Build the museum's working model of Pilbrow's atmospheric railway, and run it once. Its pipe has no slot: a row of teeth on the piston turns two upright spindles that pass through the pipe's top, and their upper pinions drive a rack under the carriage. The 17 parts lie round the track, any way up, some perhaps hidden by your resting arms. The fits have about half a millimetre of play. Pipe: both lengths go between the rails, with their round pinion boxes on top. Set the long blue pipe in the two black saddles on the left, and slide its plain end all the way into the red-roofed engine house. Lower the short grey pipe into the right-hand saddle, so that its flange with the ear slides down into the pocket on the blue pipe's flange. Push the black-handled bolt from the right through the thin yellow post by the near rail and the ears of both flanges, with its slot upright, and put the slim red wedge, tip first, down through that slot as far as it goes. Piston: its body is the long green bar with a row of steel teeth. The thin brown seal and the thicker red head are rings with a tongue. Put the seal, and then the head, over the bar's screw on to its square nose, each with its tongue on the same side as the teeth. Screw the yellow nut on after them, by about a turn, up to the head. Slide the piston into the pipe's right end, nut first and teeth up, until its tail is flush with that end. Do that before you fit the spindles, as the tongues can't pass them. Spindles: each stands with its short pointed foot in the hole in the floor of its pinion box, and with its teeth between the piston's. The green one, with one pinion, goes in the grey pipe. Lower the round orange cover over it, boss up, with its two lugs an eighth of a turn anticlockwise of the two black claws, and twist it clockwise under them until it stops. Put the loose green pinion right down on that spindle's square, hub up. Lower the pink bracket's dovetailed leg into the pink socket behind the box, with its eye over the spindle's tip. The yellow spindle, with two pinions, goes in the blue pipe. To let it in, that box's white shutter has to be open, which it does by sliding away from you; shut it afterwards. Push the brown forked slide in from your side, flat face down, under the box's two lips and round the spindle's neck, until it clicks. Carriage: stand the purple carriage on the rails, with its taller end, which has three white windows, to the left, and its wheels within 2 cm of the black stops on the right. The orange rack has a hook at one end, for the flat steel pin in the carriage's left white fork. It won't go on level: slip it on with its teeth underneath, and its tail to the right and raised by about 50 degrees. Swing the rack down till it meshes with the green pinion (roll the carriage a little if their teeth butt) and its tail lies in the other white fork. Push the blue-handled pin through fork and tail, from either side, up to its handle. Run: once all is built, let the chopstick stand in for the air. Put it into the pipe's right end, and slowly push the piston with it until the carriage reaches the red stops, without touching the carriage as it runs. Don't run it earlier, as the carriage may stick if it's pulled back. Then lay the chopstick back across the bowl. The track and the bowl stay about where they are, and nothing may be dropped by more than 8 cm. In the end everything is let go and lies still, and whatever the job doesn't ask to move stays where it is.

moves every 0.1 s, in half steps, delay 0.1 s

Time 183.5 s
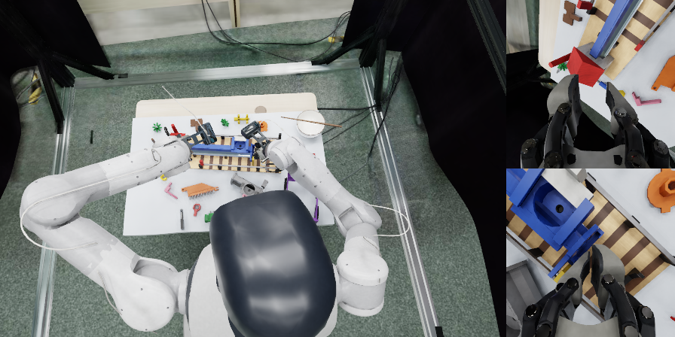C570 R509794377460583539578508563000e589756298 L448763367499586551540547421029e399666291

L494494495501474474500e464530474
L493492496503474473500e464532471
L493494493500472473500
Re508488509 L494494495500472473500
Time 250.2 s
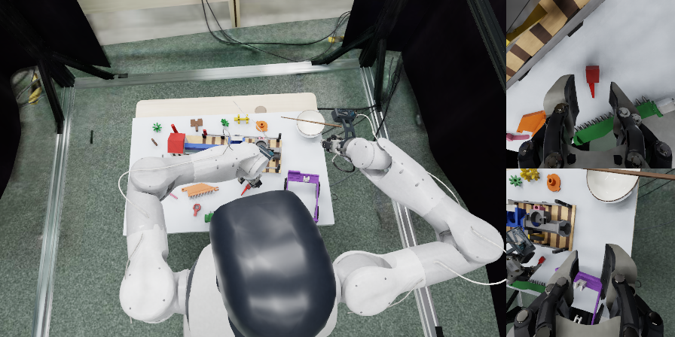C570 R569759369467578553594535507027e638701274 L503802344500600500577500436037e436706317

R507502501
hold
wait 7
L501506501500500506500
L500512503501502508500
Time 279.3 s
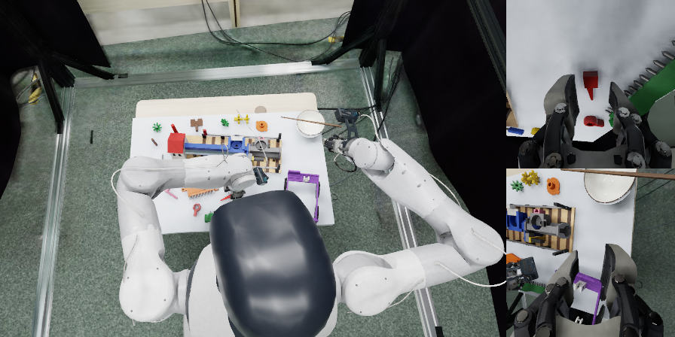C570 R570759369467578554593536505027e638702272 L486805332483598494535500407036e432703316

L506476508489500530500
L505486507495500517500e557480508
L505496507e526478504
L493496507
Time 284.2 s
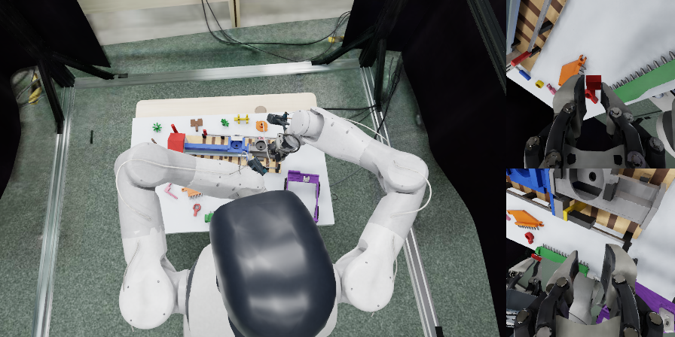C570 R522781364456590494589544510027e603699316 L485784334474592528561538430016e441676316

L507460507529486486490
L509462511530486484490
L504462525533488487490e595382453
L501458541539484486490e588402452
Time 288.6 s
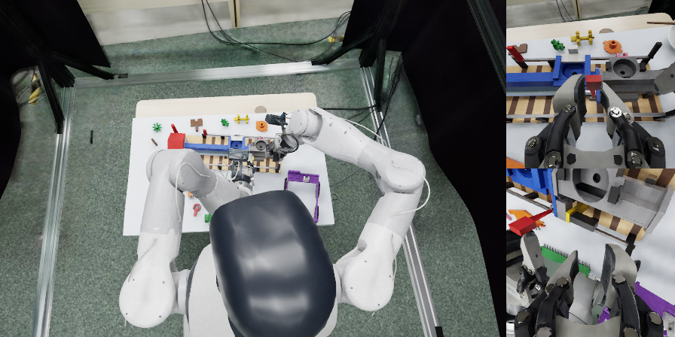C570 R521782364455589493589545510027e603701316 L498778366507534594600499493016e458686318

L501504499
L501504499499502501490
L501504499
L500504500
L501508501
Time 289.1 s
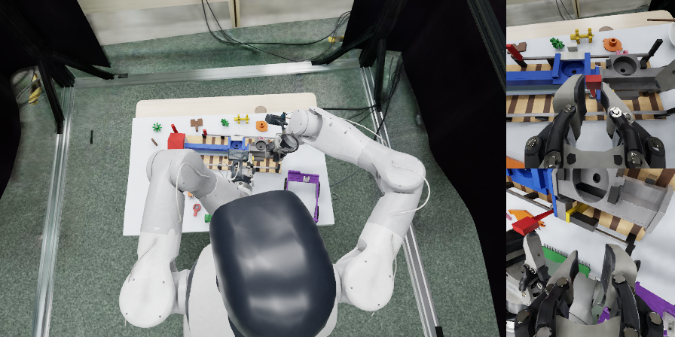C570 R521782364455589493589545510027e603701316 L498779366508535593600499492016e458686318

L501512501
L503514500
L503516500
L503514500e490520502
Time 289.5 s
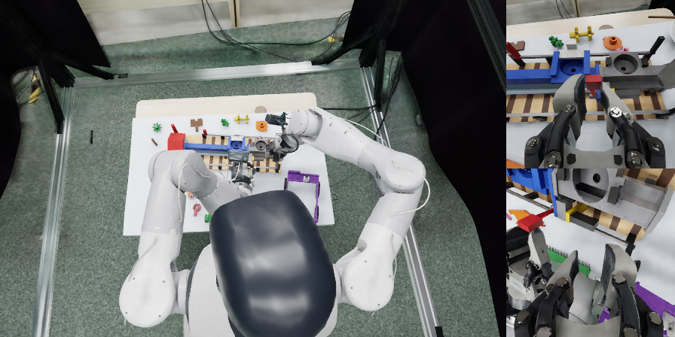C570 R521782364455589493589545510027e603701316 L498781366508535593600499492016e459688318

L500514500e487522502
L500514500
L501514499
L503514500
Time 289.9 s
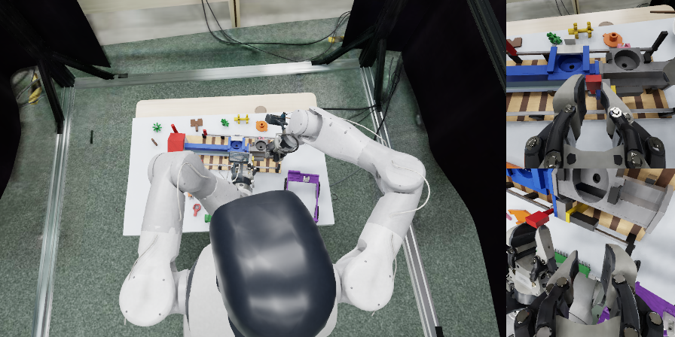C570 R521782364455589493589545510027e603701316 L499784366508535593600499492016e458691318

L503514500
L503514500
L500514500e492520501
L501516499e489520501
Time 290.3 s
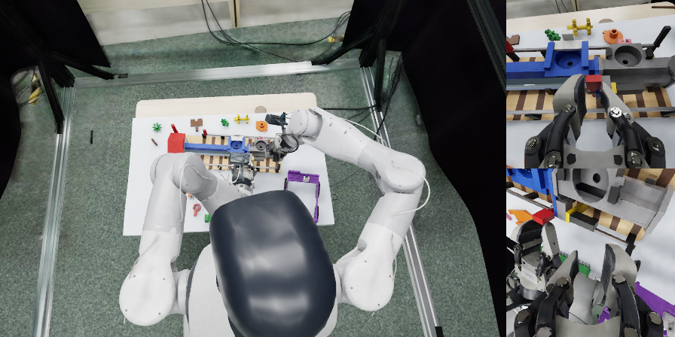C570 R521782364455589493589545510027e603701316 L499786366508535593600500492016e458694318

L501516499
L500510500
L500500500500500500490
hold
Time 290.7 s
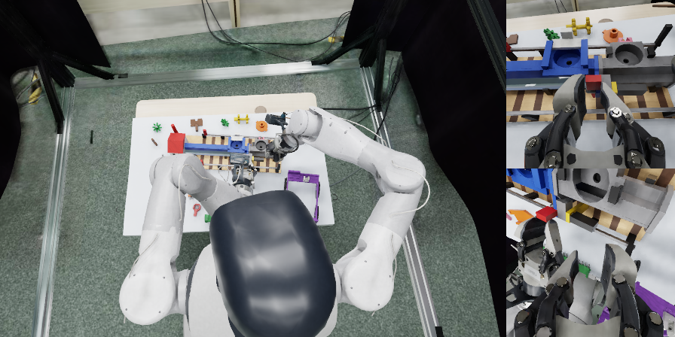C570 R521782364455589493589545510027e603701316 L499787367508534594600499492016e457696318

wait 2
L500500500500500500514
L500500500500500500510
L500500500500500500507
hold
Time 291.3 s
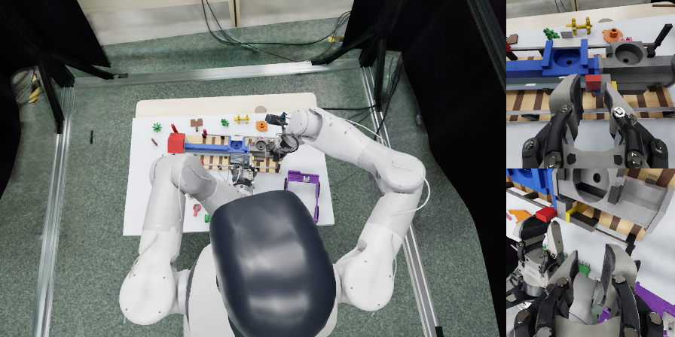C570 R521782364455589493589545510027e603701316 L499787366508534594600499492025e457696318

hold
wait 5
R529488504510504498500 L498496485500500500523
R556476507518510497500 L495490469499500499523
R563468508520512499500 L496490465499500499515
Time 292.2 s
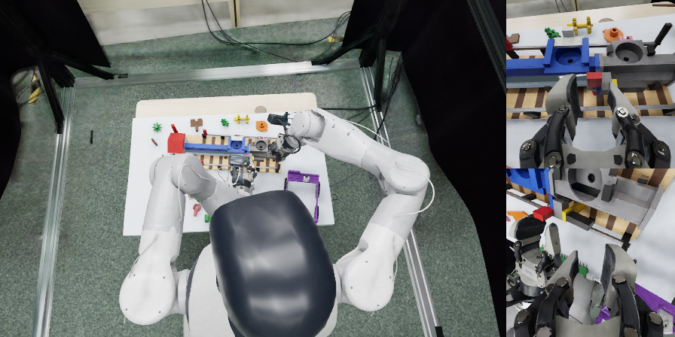C570 R525780364456590498589544510027e606700314 L498787364508534594600499492039e456696318

R561468503520510499500 L493492469494494492500
R563468505521510497500 L490498469488488484500
R563470505518510497500 L490496472486488482500
R563470505520510499500e552510444 L489496474488488484500
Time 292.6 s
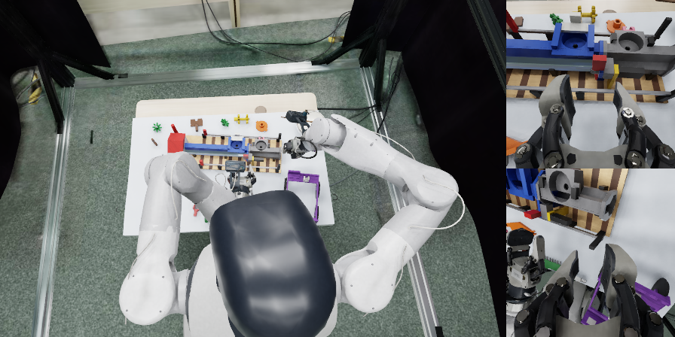C570 R538774366458590515591541509027e619698303 L496786358505539592600492498047e453695319

R564468506520512499500e552516439 L486498474488486484500
R558468504518512500500 L486500474488486484500
R558468506521510500500 L487500472486486482500e494486500
R563468508523510499500 L486502471486484482500e499482499
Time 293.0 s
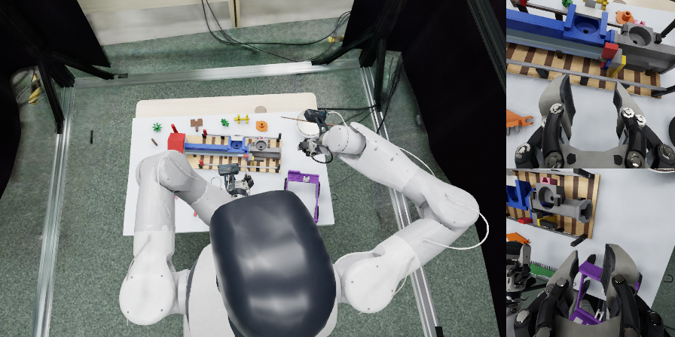C570 R551768367461587531592539507027e629700292 L493786352501547588598480510047e448694319

R561470506520512499500 L487498475489486485500
R560468505520512499500 L486500474489486485500
R563468505520512499500 L486500474491484484500
R563470505520510499500 L486502474489484485500e501484499
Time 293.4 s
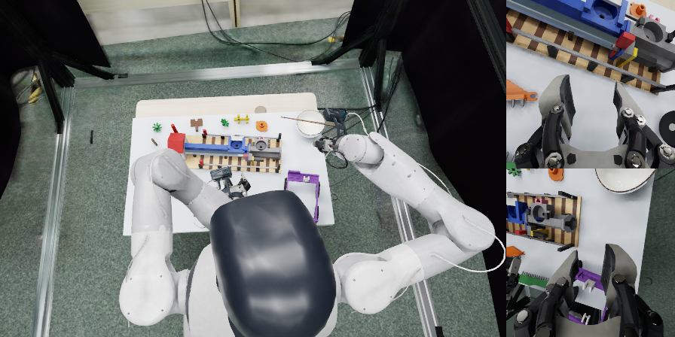C570 R565762369466582547593536505027e635702280 L490787347497555584593471522047e446692319

R534482504513506501500 L481504467486480482500e503478500
R507492501 L480498466488478481500
L478502462486474480500
L478504462483472480500e483486498
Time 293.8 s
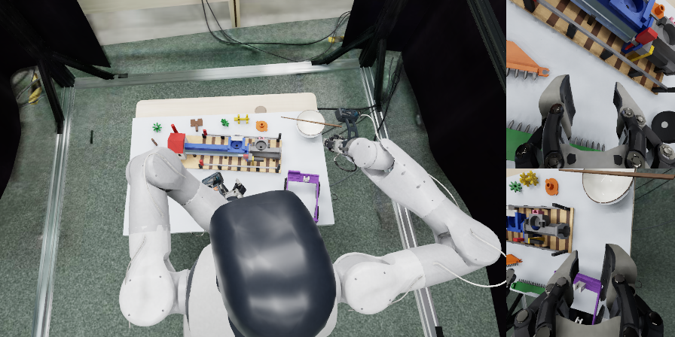C570 R571759369468578554593536504027e638704273 L485788340492563577583462540047e443690319

L478504459483472480500e491480498
L480498466489474482500
L477502463488472484500
L476504460486470482500e484486497
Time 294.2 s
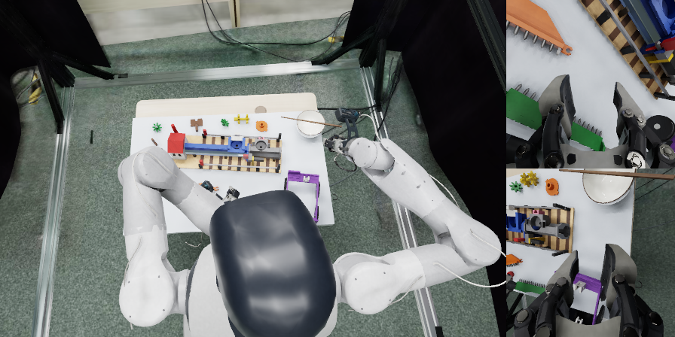C570 R571759369468578554593536504027e638704273 L480789332486573567567457561047e439688318

L478504459486468482500e493480496
L478500464489470485500
L478502464489470485500
L476504460488468487500e483490495
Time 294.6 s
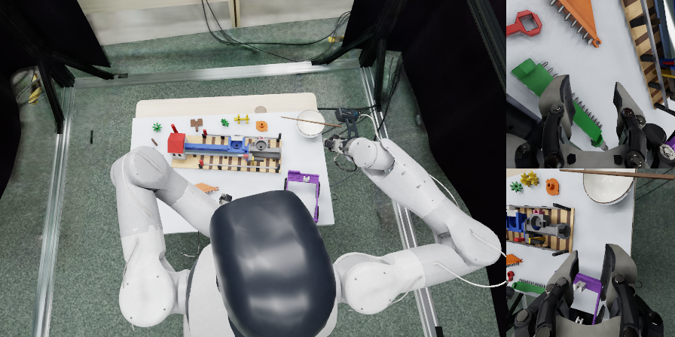C570 R571759369467578554593536504027e638704273 L475790324481580556545457578047e435686317

L476506460489466488500e493486496
L478504467491468489500
L475508465490468491500
L477510463491466489500e483496495
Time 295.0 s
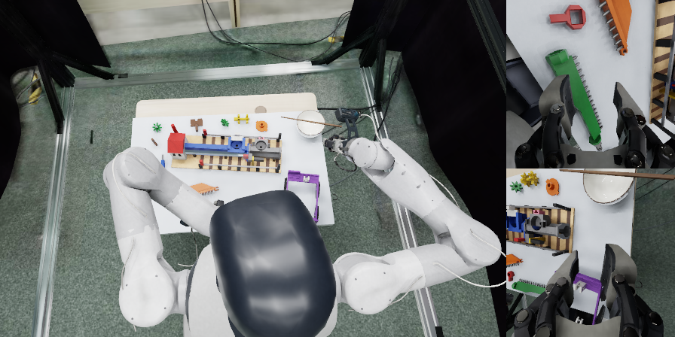C570 R571759369467578554593536504027e638704273 L470791316475586544520460590047e431686316

L487506475494480495500e506482500
L488504487497486497500
L485510484496482496500
L483514480494482495500
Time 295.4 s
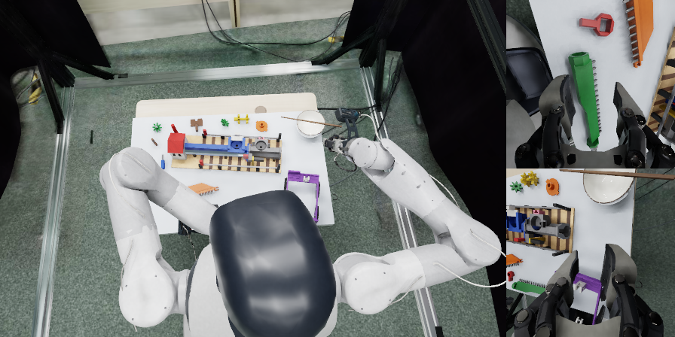C570 R571759369467578554593536504027e638704273 L466793311472589535503464593047e430685316

L491508486497488497500e503492500
L494510495e516490503
L498512506
L496514504
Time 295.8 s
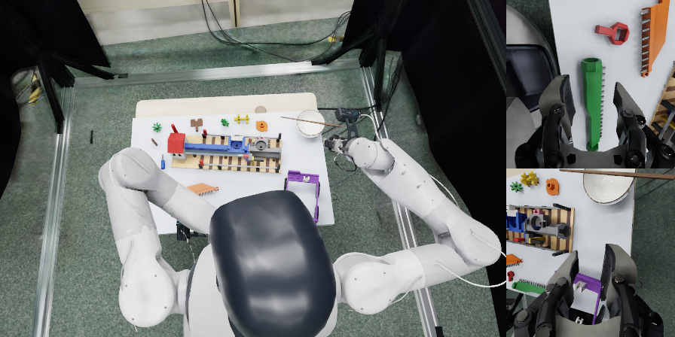C570 R571759369467578554593536504027e638704273 L464795308471591531496466594047e429686316

L496514502
L497516503
L499514501
L500508500
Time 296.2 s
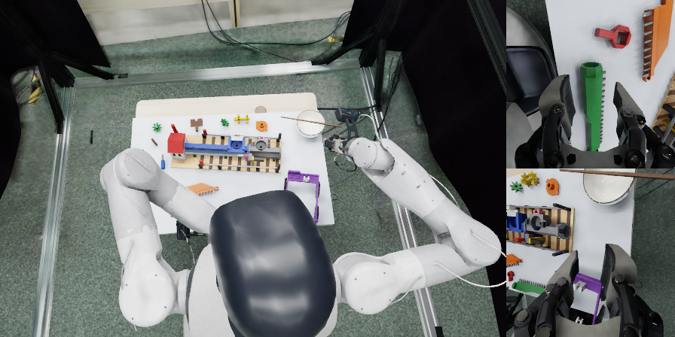C570 R571759369467578554593536504027e638704273 L464798309471590532496466594047e430687316

hold
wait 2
L496506502
L493510502497500503500
L493508499
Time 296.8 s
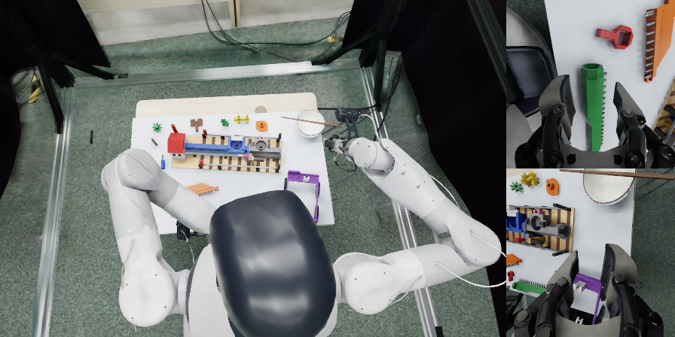C570 R571759369467578554593536504027e638704273 L463799309471590531496466594047e430688316

L496508502
L495510503
L496508502
L496510502
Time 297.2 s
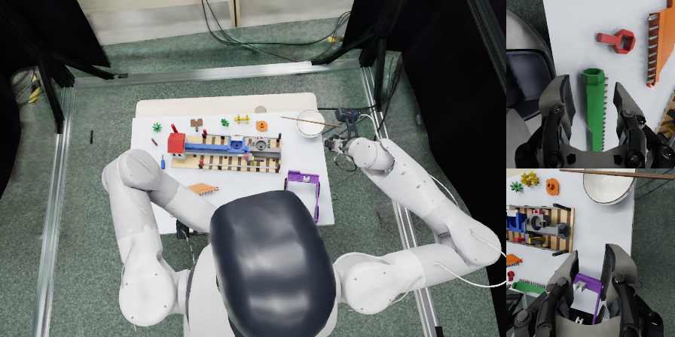C570 R571759369467578554593536504027e638704273 L462801310470590531496467594047e430689316

L496512504
L496510504
L496510502
L495512503
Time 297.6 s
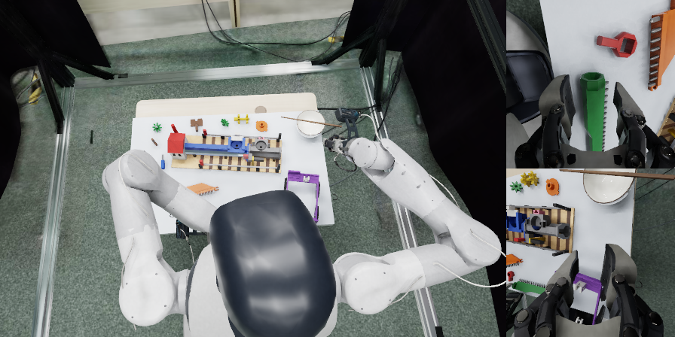C570 R571759369467578554593536504027e638704273 L462803310470590531496467594047e430691316

L496510502
L497508503
L497508503
L499504501
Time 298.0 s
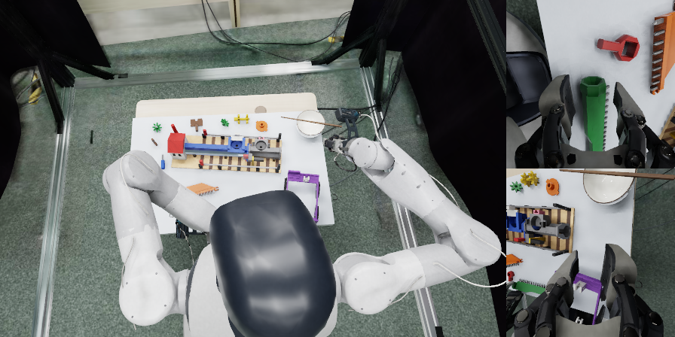C570 R571759369467578554593536504027e638704273 L461805311470590531496467594047e430692316

hold
hold
hold
L500500500500500500460
L500500500500500500460
